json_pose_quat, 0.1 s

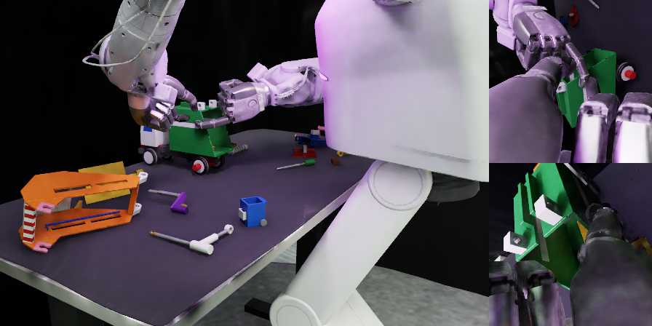R 500 6 156, 98 6 -20, 6 -100 -1, 82, tips -50 -49 203, -52 -147 200, -18 -75 99, 1 -78 91, 19 -87 80. L 433 158 183, -39 -81 -44, 74 1 -67, 21, tips -42 81 195, -40 109 195, -17 75 101, 3 76 93, 21 82 84. Camera -227 922 338, 54 -80 -26, -83 -56 0
{"right": {"position": [0.500, 0.006, 0.156], "rotation": [0.021, -0.775, -0.021, -0.631], "gripper": 0.082, "thumb": [-0.050, -0.049, 0.203], "index": [-0.052, -0.147, 0.200], "middle": [-0.018, -0.075, 0.099], "ring": [0.001, -0.078, 0.091], "little": [0.019, -0.087, 0.080]}, "left": {"position": [0.433, 0.158, 0.183], "rotation": [0.072, 0.470, 0.707, -0.524], "gripper": 0.021, "thumb": [-0.042, 0.081, 0.195], "index": [-0.040, 0.109, 0.195], "middle": [-0.017, 0.075, 0.101], "ring": [0.003, 0.076, 0.093], "little": [0.021, 0.082, 0.084]}}

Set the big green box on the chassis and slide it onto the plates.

{"right": {"position": [0.504, 0.005, 0.156], "rotation": [0.021, -0.775, -0.020, -0.631], "gripper": 0.040}, "left": {"position": [0.433, 0.158, 0.182], "rotation": [0.073, 0.470, 0.707, -0.523], "gripper": 0.022, "thumb": [-0.041, 0.082, 0.195]}}
